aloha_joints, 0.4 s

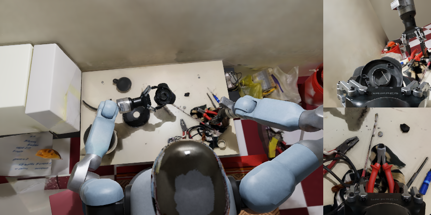R joints 23 28 -99 99 62 -23 -8, 396 -247 66, 19 30 -93, 84 -54 -1, 60. L joints 40 -65 -4 -68 -4 -34 54, 499 7 168, 25 -95 -19, -87 -13 -47, 96. Camera 23 41 1329, 33 -1 -94, -8 -100 -2
[0.704, -1.130, -0.071, -1.189, -0.076, -0.588, 0.950, 0.92, 0.407, 0.494, -1.727, 1.730, 1.079, -0.393, -0.146, 0.58]

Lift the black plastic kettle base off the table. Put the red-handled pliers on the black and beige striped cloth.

[0.704, -1.130, -0.071, -1.190, -0.077, -0.588, 0.950, 0.53, 0.398, 0.501, -1.728, 1.719, 1.077, -0.382, -0.144, 0.18]
